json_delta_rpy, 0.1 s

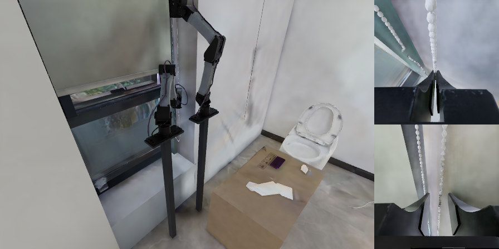R 330 -242 1593, 75 -65 12, -66 -75 2, 32. L 323 -235 957, 48 -79 -38, -85 -52 1, 3. Camera -634 633 1572, 60 -61 -52, -71 -70 0

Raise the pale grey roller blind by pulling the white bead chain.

{"right": {"rotation": {"roll": -0.2, "pitch": 0.1, "yaw": -0.1}, "grip": 0.00}, "left": {"grip": 0.00}}
